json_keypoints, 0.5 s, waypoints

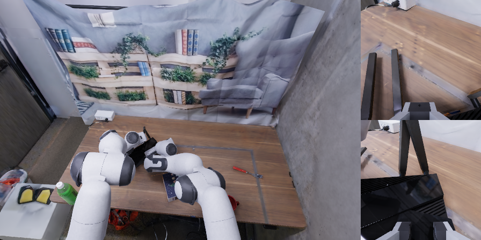R 720 146 42, 53 45 -72, 65 -76 0, 24. L 706 310 85, 46 28 -84, 55 -84 2, 0. Camera -40 -69 1144, 68 4 -73, 8 -100 1
{"right": {"points": [656.7, 91.6, 128.3, 705.8, 162.6, 42.2, 734.3, 129.5, 42.2]}, "left": {"points": [650.9, 275.6, 185.8, 711.3, 301.2, 84.8, 700.4, 317.9, 84.4]}}

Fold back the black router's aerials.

{"right": {"points": [656.2, 91.5, 122.8, 704.4, 163.0, 36.3, 733.8, 128.8, 36.2]}, "left": {"points": [668.1, 224.6, 201.7, 729.7, 251.9, 102.0, 719.0, 268.8, 102.0]}}
